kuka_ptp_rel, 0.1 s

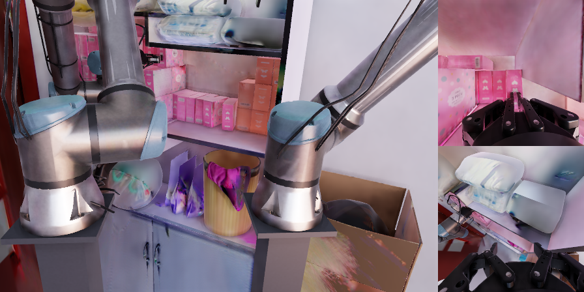R joints -43 -53 -109 -85 68 -136, 377 -163 450, 52 1 -85, -2 -100 -3, 88. L joints -74 -133 -104 57 39 -181, 742 95 264, 83 -56 0, -56 -83 1, 11. Camera -564 -3 373, 93 -12 -35, -11 -99 5

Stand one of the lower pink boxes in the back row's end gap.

L: PTP_REL {A1 -0.54, A2 -0.41, A3 0.96, A4 -0.50, A5 0.52, A6 -0.01}
L: GRIP(10.5)
